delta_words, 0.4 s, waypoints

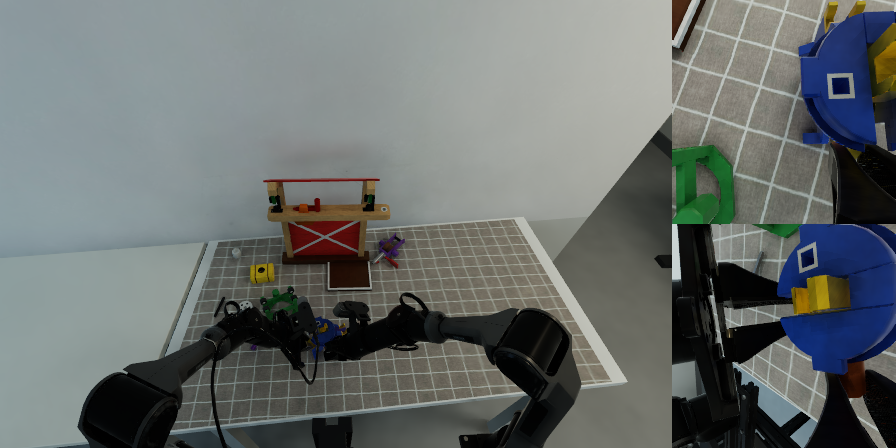R -13 815 313, -65 76 2, 73 62 27, 16. L -77 835 348, 45 87 18, 37 1 -93, 12. Camera 889, 0 75 67, 100 0 0

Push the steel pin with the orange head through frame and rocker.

R left 3 down 2 away 9 tipaway 0 close 16 L left 1 away 2 tipaway 0 close 12
